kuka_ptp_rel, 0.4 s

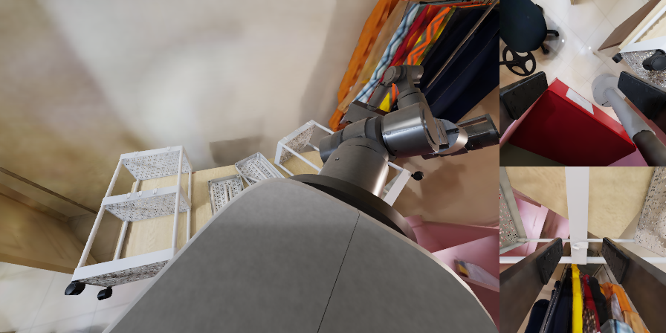R joints 41 -37 -4 -79 59 112 -132, 12 -915 264, 0 -1 -100, 98 -19 0, 51. L joints -126 -85 108 -112 -23 140 -31, 489 419 280, 5 -1 -100, 1 -100 1, 94. Torso joints 400. Base. Head -53 52. Camera 36 -49 843, 39 -51 -77, -80 -60 0

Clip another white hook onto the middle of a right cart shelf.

R: GRIP(50.1)
SET_base({forward 10.3, left 15.1, turn_left -0.10})
